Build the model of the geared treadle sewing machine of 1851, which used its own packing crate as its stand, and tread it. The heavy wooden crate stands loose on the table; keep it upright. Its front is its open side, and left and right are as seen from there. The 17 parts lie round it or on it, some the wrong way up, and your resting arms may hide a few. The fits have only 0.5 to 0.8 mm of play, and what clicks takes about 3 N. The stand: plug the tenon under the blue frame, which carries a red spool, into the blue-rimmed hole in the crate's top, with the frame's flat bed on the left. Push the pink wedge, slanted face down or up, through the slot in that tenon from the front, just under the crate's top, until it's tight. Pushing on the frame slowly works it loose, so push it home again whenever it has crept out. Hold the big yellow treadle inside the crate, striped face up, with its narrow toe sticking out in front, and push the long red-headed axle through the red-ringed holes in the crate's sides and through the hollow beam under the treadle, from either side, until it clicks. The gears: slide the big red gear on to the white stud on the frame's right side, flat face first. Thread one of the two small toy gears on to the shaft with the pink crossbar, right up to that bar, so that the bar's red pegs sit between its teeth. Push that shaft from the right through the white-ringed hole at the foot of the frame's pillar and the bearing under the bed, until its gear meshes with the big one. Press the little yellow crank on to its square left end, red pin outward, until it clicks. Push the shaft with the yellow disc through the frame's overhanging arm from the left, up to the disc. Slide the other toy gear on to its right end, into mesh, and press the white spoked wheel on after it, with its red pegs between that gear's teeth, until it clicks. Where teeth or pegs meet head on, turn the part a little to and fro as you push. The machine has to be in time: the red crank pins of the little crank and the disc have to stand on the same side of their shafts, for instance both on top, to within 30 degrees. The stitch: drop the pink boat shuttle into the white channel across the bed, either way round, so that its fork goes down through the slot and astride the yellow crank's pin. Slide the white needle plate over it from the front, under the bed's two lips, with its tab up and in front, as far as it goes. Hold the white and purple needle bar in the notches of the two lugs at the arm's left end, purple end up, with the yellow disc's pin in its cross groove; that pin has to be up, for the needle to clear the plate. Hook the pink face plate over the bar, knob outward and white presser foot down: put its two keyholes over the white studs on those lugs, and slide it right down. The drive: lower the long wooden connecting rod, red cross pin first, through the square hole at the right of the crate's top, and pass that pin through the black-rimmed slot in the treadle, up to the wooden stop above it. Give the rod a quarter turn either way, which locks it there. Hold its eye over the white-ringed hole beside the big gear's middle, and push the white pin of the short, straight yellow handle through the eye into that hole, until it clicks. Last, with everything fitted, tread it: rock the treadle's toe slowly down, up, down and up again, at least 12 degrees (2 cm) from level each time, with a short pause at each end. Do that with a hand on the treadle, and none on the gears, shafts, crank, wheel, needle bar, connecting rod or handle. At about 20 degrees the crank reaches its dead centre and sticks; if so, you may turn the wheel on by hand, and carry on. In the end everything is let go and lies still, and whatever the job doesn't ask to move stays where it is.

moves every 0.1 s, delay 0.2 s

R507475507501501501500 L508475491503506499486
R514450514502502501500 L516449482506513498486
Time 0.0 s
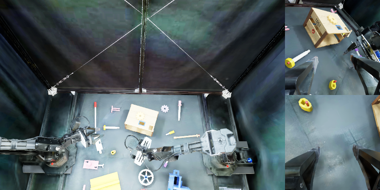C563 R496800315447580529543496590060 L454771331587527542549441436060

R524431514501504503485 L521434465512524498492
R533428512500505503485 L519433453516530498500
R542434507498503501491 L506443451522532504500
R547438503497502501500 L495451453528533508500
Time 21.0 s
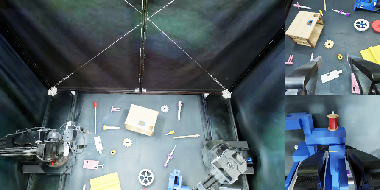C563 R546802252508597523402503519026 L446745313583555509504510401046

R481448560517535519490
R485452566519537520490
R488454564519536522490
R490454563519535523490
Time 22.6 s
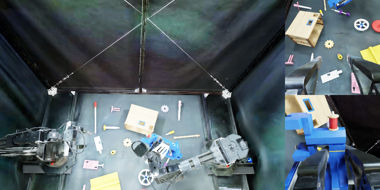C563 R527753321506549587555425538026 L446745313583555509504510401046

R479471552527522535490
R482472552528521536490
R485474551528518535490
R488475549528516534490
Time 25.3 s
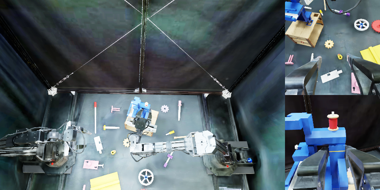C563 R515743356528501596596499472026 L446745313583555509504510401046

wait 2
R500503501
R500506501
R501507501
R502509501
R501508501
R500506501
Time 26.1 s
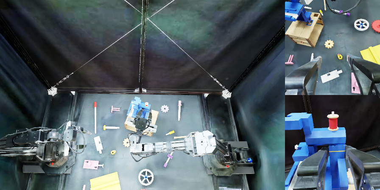C563 R515743356528500596596501472026 L446745313583555509504510401046

R500505501
R500505501
R500505501
R500505501
R500505501
R501505501
R501504501
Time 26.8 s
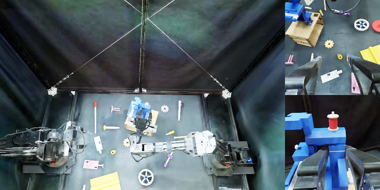C563 R515744356527501596596500473026 L446745313583555509504510401046

R500503501
R499502500
R499502500
R499502500
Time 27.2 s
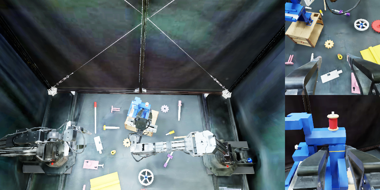C563 R515745356528501596596500472026 L446745313583555509504510401046

R499502500
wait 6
R500501499500500501490
R500502498
R500503498
R500504498
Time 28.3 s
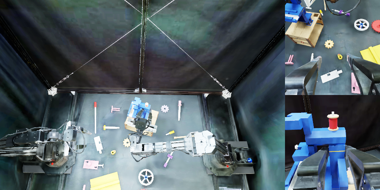C563 R515745356528501596596500472026 L446745313583555509504510401046

R501505499
R501506498
R501508498
R500511498
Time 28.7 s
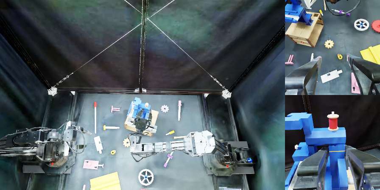C563 R515746356528501596596501472026 L446745313583555509504510401046

R500511498
R499514499
R500500500500500500490
hold
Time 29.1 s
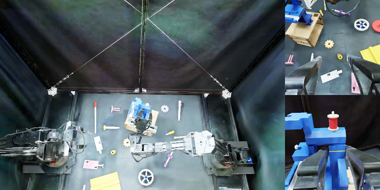C563 R515746356528500596596502472026 L446745313583555509504510401046

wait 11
R500492500500500501490
R500483500501500502490
R500486499501500501490
R501491499
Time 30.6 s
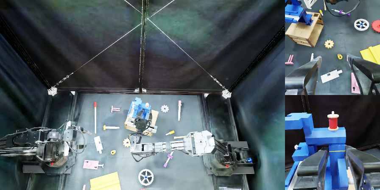C563 R515747357528501596596501472026 L446745313583555509504510401046

R502492499
R501491499
R501491499
R502492499
R502492499
R501491499
R501492499
R502493499
R501494499
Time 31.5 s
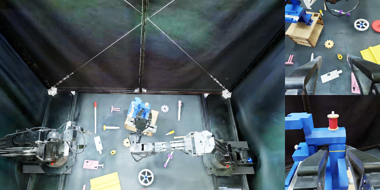C563 R515746357528501596596501472026 L446745313583555509504510401046

R501495499
R501497499
hold
hold
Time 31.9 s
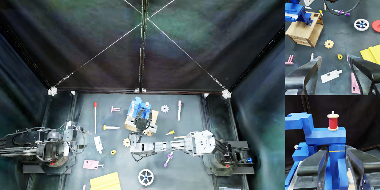C563 R515744357529500596596502471026 L446745313583555509504510401046

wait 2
R499503499500500498490
R499505499500500497490
R498505499
R498505499
R498505499
R498505499
R498505499
R498505499
R498505499
R498505499
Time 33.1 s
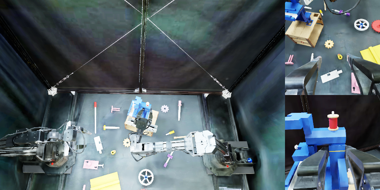C563 R516744357529500596596502471026 L446745313583555509504510401046

R498505500
R499504500
R499503500
hold
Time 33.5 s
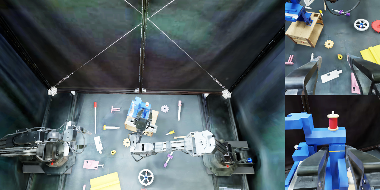C563 R515745356529500596596501471026 L446745313583555509504510401046

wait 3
R499503500499499501490
R498506499
R499505499
R500506500
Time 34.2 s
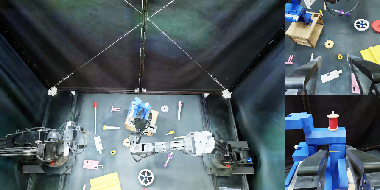C563 R515745356528500596596500472026 L446745313583555509504510401046

R500505500
R501507501
R501507501
R501510501
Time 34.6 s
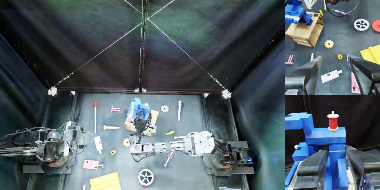C563 R515746356528500596596500472026 L446745313583555509504510401046

R501513501
R500500500
R500500500500500500490
hold
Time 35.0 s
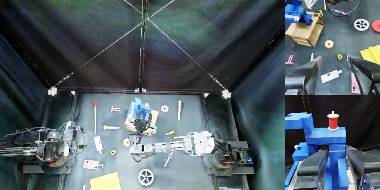C563 R515746356528499596596501472026 L446745313583555509504510401046

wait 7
R500492500500500502490
R499483500
R500487500
R501492500500500501490
R502494500
R502494500
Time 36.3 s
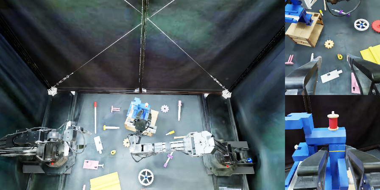C563 R514746356528500596596501472026 L446745313583555509504510401046

R502494500
R502494501
R502494500
R502494500
R502494500
R502494500
R501496500
R501498500
hold
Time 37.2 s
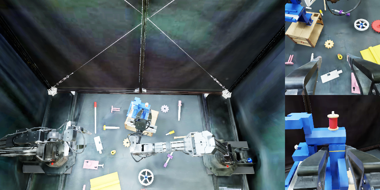C563 R515745356528500596596501472026 L446745313583555509504510401046

hold
R501502501500500499490
R502504502500501498490
R502505502
R501504502
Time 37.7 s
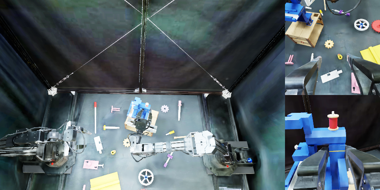C563 R515744356528500596596501472026 L446745313583555509504510401046

R501504502
R500503502
R500504502
R500503502
R500503501
R500503501
R500503501
R500503501
R500503501
R500503501
R500503501
R499502500
R499502500
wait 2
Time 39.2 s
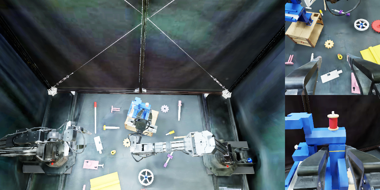C563 R515745356528499596596500472026 L446745313583555509504510401046

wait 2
R500502500
R500503499
R500503499
R500504499
R500505499
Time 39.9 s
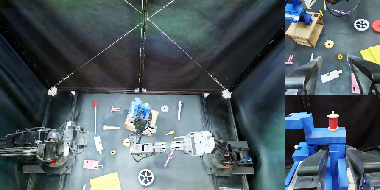C563 R515746356528499596596499471026 L446745313583555509504510401046

R500506499
R500508499
R500510499
R500510499
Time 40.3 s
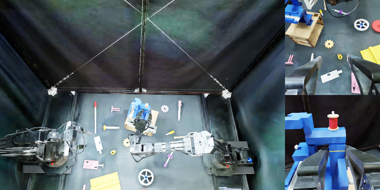C563 R515747356529499596596499471026 L446745313583555509504510401046

R499511498
R499510498
R499509499
R499509499
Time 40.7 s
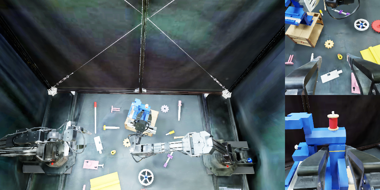C563 R515750356529499596596499471026 L446745313583555509504510401046

R499508499
R499507499
R500506498
R500505498
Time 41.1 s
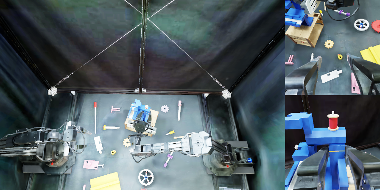C563 R515752356529499596596499471026 L446745313583555509504510401046

R499504499
R499502498
R499502498
R499502498
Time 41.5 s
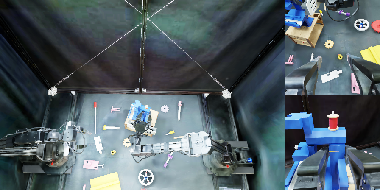C563 R515753356529499596596499471026 L446745313583555509504510401046

R499502498
R500502499
hold
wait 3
R500498500500500501514
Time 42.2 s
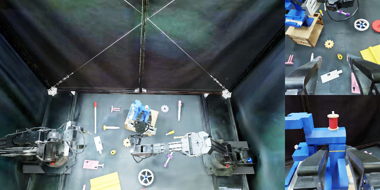C563 R515753356529499596596500471026 L446745313583555509504510401046

R500496499500501502512
R497496492500501501508
R496496486
R495499483499501498500
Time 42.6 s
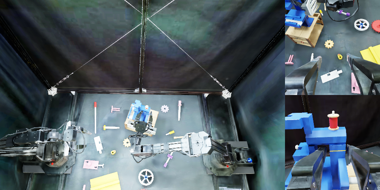C563 R515753356529499596596501471037 L446745313583555509504510401046

R495501486
R496502489
R497502492
R498502491
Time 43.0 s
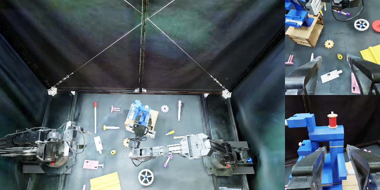C563 R514752352529499596596502471037 L446745313583555509504510401046

R497502490
R497503490499500498500
R497503490
R497502492
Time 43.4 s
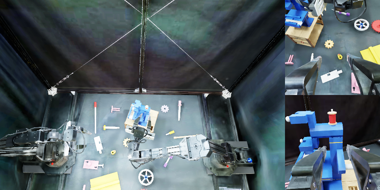C563 R513753349529499596596501471037 L446745313583555509504510401046

R498501495
R499501498
hold
hold
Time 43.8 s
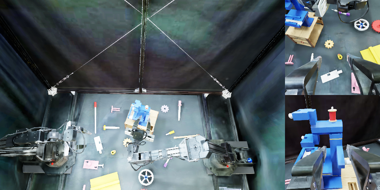C563 R512753347528499596596501472037 L446745313583555509504510401046

L500517480504513511484
L500532460508526521484
L496539447511535527491
L491535447513536527500
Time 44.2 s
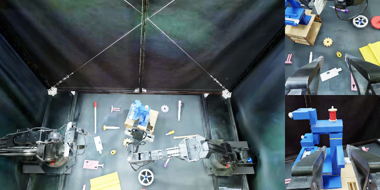C563 R512753347529499596596500471037 L446749309579561504496512401035

L487531452515535525500
L485528454516535524500
L484526455518535523500
L484524456519535521500
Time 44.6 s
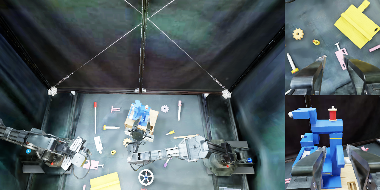C563 R512753347529499596596500471037 L442763291551585486449517416030

L485525454520536519500
L487525453521536518500
L487530449522536517500
L488535446522535516500
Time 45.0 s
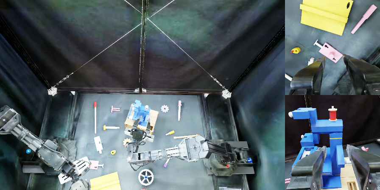C563 R512753347529499596596500471037 L436773276520598493414514450030

L487540449519533513500
L485544453517530511500
L488538469512521507500
L491531483508513504500
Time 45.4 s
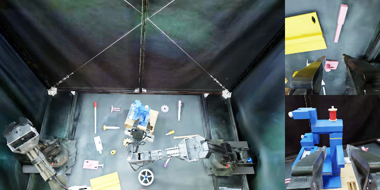C563 R512753347529499596596500471037 L432788258500599516400502492030

L496515493503506501500
L500502496
L501496496
L501494497
